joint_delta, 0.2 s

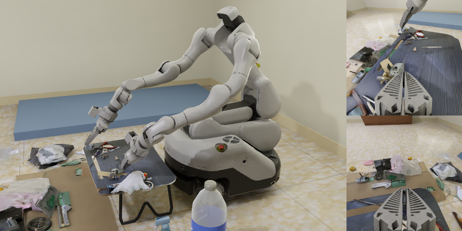R joints -6 4 -13 -43 30 -43 -33, 762 -168 66, 60 -14 -79, -20 -98 2, 10. L joints 11 30 42 -50 -6 9 -56, 626 124 36, 28 -60 -75, -92 -38 -3, 2. Base. Camera 958 1651 872, -34 -88 -34, -93 36 0

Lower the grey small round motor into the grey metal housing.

R438485502339518405474490 L519523495433496529497498 B500500500
